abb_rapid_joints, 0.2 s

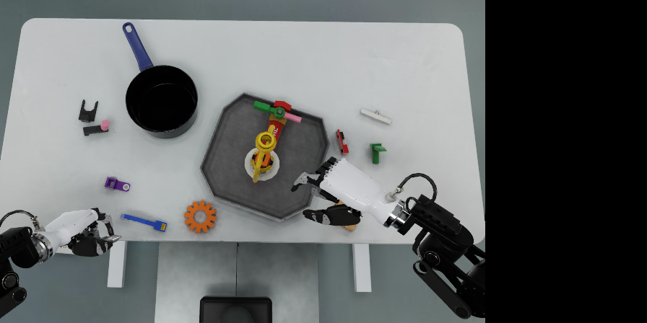R joints 17 -63 58 116 -73 7 12, 306 -111 201, -30 86 -42, 78 47 40, 42, tips -53 106 197, -55 183 186, -64 128 153, -84 130 144, -104 131 134. L joints -84 90 30 -124 56 -10 11, 235 271 73, -21 -75 -63, 93 4 -36, 14, tips 38 131 190, 45 177 196, 56 131 159, 76 135 150, 96 137 141. Camera 181 -6 993, 24 0 -97, 2 -100 0
T_ROB_R: MoveAbsJ [16.7,-63.4,57.7,116.5,-73.2,7.5,12.2], vmax, fine, tool0;
T_ROB_R: g_MoveTo 42.3;
T_ROB_R: Set_thumb [-53.3,105.9,196.7];
T_ROB_R: Set_index [-54.6,182.8,185.6];
T_ROB_R: Set_middle [-63.5,128.3,152.7];
T_ROB_R: Set_ring [-84.0,130.5,144.2];
T_ROB_R: Set_little [-103.6,130.9,133.8];
T_ROB_L: MoveAbsJ [-83.6,90.1,29.6,-124.0,56.4,-10.0,11.2], vmax, fine, tool0;
T_ROB_L: g_MoveTo 14.3;
T_ROB_L: Set_thumb [38.0,131.0,190.3];
T_ROB_L: Set_index [45.0,176.9,195.7];
T_ROB_L: Set_middle [55.7,130.6,159.1];
T_ROB_L: Set_ring [75.7,134.5,150.2];
T_ROB_L: Set_little [95.6,137.5,140.9];

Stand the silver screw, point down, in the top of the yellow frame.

T_ROB_R: MoveAbsJ [22.5,-48.3,51.7,114.7,-81.1,6.1,11.0], vmax, fine, tool0;
T_ROB_R: g_MoveTo 40.3;
T_ROB_R: Set_thumb [-53.4,106.6,196.7];
T_ROB_R: Set_index [-54.7,182.6,185.6];
T_ROB_L: MoveAbsJ [-85.6,89.0,27.7,-122.7,40.9,-14.2,17.0], vmax, fine, tool0;
T_ROB_L: g_MoveTo 0.0;
T_ROB_L: Set_index [45.1,176.7,195.7];
